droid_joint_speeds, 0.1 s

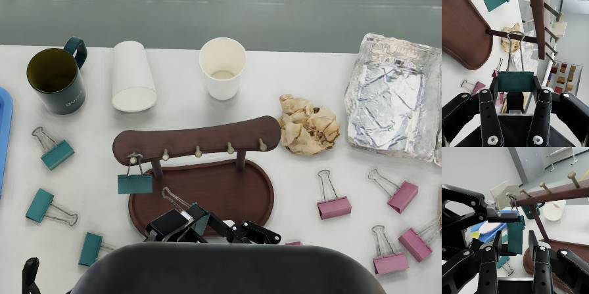R joints 16 -9 11 64 58 41 -5, 292 18 167, 65 76 -9, 66 -62 -42, 40. L joints -13 24 -18 -97 -132 -19 6, 297 34 169, 67 -61 -42, 37 -22 90, 50. Camera 48 -13 1149, 35 1 -94, 2 -100 0

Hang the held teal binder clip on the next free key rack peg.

[-0.05, 0.10, 0.15, -0.06, -0.07, -0.10, -0.06, 0.54, 0.02, -0.02, -0.02, 0.00, 0.01, 0.00, -0.01, 0.91]
